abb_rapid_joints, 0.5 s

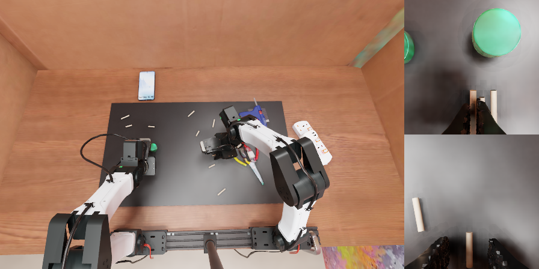R joints 24 119 74 -44 -25 -81, 315 -41 18, -13 41 -90, 97 25 -3, 29. L joints -3 85 31 -13 -1 -2, 289 232 26, 40 -2 -92, -3 -100 1, 4. Camera 80 33 853, 36 -2 -93, -3 -100 1
T_ROB_R: MoveAbsJ [23.7,119.3,73.7,-44.2,-25.3,-81.0], vmax, fine, tool0;
T_ROB_R: g_MoveTo 29.2;
T_ROB_L: MoveAbsJ [-2.7,85.0,31.4,-13.5,-0.6,-1.6], vmax, fine, tool0;
T_ROB_L: g_MoveTo 3.7;

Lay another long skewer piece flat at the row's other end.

T_ROB_R: MoveAbsJ [23.4,119.3,73.8,-44.3,-25.2,-81.0], vmax, fine, tool0;
T_ROB_R: g_MoveTo 29.5;
T_ROB_L: MoveAbsJ [-3.3,84.1,30.6,-13.2,-2.4,-3.2], vmax, fine, tool0;
T_ROB_L: g_MoveTo 0.0;
